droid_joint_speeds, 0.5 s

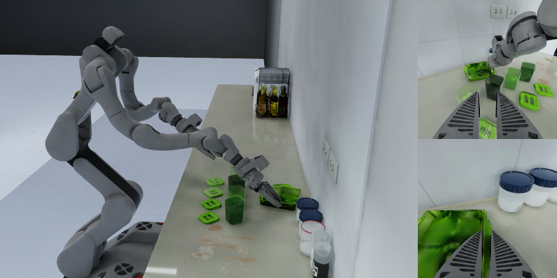R joints -21 -9 -12 -68 35 -43 -32, 768 -273 29, 72 -19 -67, -25 -97 0, 15. L joints 58 22 33 -139 -24 55 18, 486 -73 151, 75 -47 -46, -53 -85 0, 36. Camera 643 -1827 873, -10 93 -34, 99 11 0

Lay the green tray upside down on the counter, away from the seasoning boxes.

[0.05, 0.01, -0.07, 0.07, -0.02, 0.01, 0.08, 0.93, -0.20, -0.30, -0.15, 0.19, -0.02, 0.29, 0.12, 0.70]
